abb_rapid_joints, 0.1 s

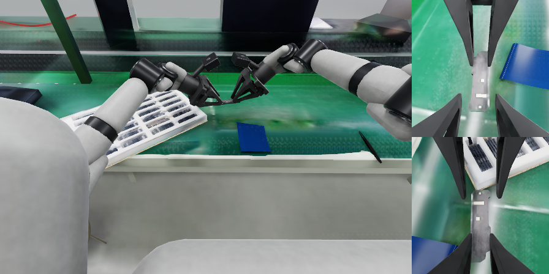R joints -59 19 -45 -52 15 -1 -81, 611 -38 78, -14 69 -71, 98 19 -2, 18. L joints -29 28 -21 -100 9 34 -64, 601 21 81, 17 -80 -57, -98 -21 0, 35. Torso joints 480. Base. Camera 64 59 457, 70 0 -72, 0 -100 1
T_ROB_R: MoveAbsJ [-59.2,19.4,-44.6,-52.1,15.2,-0.6,-81.2], vmax, fine, tool0;
T_ROB_R: g_MoveTo 18.1;
T_ROB_L: MoveAbsJ [-29.2,28.1,-21.3,-100.4,8.8,34.1,-64.4], vmax, fine, tool0;
T_ROB_L: g_MoveTo 34.8;
Set_torso [480.0];
Set_base [0.0,0.0,0.0];

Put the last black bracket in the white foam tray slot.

T_ROB_R: MoveAbsJ [-59.2,19.4,-44.7,-52.3,15.3,-0.5,-81.1], vmax, fine, tool0;
T_ROB_R: g_MoveTo 13.9;
T_ROB_L: MoveAbsJ [-29.2,27.6,-21.6,-100.2,8.6,34.0,-64.2], vmax, fine, tool0;
T_ROB_L: g_MoveTo 36.2;
